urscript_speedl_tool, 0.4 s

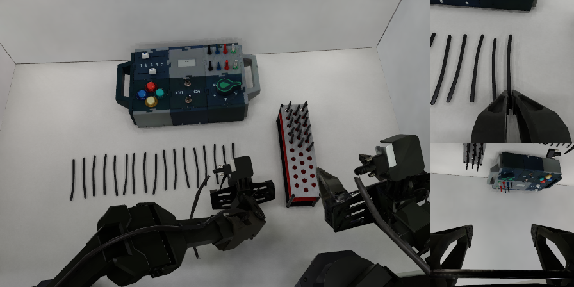R 188 545 218, -30 57 77, -94 -6 -32, 71. L 39 903 334, -10 67 73, 99 0 14, 3. Camera 931, -2 90 43, 100 2 0

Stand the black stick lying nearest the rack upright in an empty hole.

speedl(in_tool([0.000, 0.000, 0.000, 0.00, 0.00, 0.00]), a=5) # right
rq_move(0) # right
speedl(in_tool([0.026, 0.003, -0.018, -0.05, -0.03, -0.08]), a=5) # left
rq_move(255) # left
